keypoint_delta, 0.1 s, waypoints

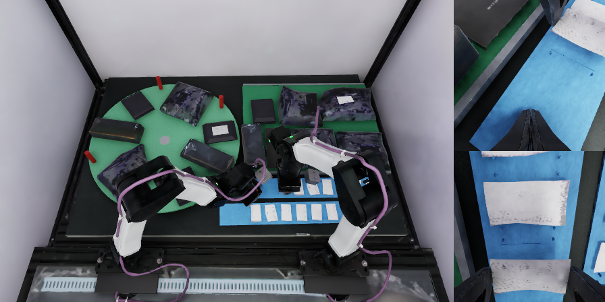R 181 929 413, 3 100 -2, 1 -2 -100, 56. L 92 949 415, 62 68 39, 52 0 -85, 0. Camera 965, -2 86 51, 100 2 0

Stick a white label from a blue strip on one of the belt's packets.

R501486499495500498495502508 L498505498493507496493507496
